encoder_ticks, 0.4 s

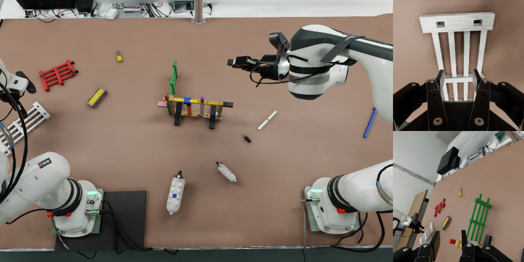R joints 19 -15 24 -141 117 157 -63, 426 -106 351, 42 79 -45, 25 -58 -78, 34. L joints 38 15 -5 -135 29 141 54, 372 834 70, -24 19 -95, -71 -70 4, 48. Camera -85 30 1055, 34 0 -94, -1 -100 0
2266,1878,2317,445,3383,3834,1336,34,2477,2217,1995,515,2383,3652,2664,48

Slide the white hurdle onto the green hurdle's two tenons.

2267,1904,2326,493,3495,3887,1411,34,2470,2271,2036,547,2455,3680,2608,48
